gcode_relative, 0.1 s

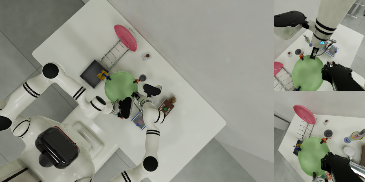R 432 -66 122, 10 42 -90, 36 -86 -36, 4. L 322 -81 200, 18 -27 -94, -82 -57 0, 20. Camera 368 -105 1354, 6 4 -100, 68 -73 1

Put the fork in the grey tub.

T1 G91 G1 X0.0 Y0.0 Z0.0 A0.0 B0.0 C0.0 S0.0
T2 G91 G1 X-0.2 Y-0.2 Z7.9 A0.0 B0.0 C0.0 S5.4
